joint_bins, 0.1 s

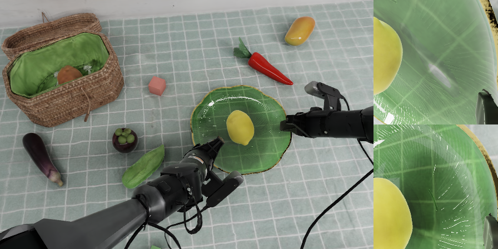R joints -13 109 -55 65 37 -57, 396 -258 35, 41 47 -78, -2 -85 -52, 5. L joints -50 115 -69 48 22 52, 340 -38 35, 53 -24 -81, -43 75 -50, 5. Camera 96 23 686, 45 -4 -89, -10 -100 0

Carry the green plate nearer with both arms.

128 128 128 129 128 127 0 128 128 128 129 128 126 0
